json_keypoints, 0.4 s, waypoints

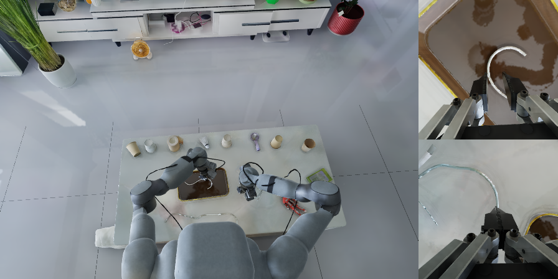R 375 -214 71, 0 0 -100, -29 96 0, 2. L 479 -6 37, -9 -14 -99, -88 48 1, 20. Camera 41 12 1477, 44 -2 -90, -3 -100 1
{"right": {"points": [375.2, -214.2, 190.8, 378.4, -224.5, 70.8, 372.1, -203.5, 70.8]}, "left": {"points": [490.2, 10.9, 155.3, 461.7, 3.5, 37.2, 496.6, -15.5, 36.7]}}

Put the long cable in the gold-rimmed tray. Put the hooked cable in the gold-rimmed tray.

{"right": {"points": [376.5, -208.6, 190.8, 379.5, -218.4, 70.9, 372.8, -199.5, 70.8]}, "left": {"points": [469.6, 30.3, 183.7, 441.3, 25.9, 65.4, 474.8, 3.5, 65.1]}}
